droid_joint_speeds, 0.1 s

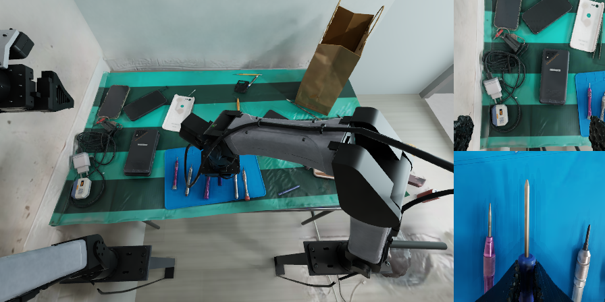R joints 56 118 87 -53 3 55, 238 21 30, 10 4 -99, 1 -100 -3, 12. L joints 13 78 98 -85 7 10, 273 352 300, 44 -2 -90, 2 -100 3, 93. Camera -5 14 609, 48 -3 -88, -3 -100 1

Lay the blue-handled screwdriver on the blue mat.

[0.01, 0.01, -0.03, 0.03, 0.01, 0.03, 1.00, 0.00, 0.00, 0.00, 0.00, 0.00, 0.00, 0.00]
